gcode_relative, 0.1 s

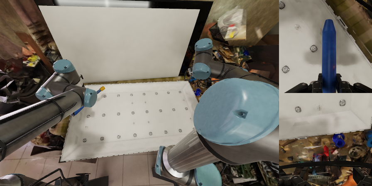R 481 -558 202, -9 -52 -85, 99 -17 0, 88. L 485 253 85, 0 0 -100, 63 78 0, 28. Camera 69 2 751, 55 -14 -82, -15 -99 7

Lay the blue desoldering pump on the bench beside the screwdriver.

T2 G91 G1 X-14.2 Y22.7 Z-1.7 A0.0 B0.0 C7.0 S0.4
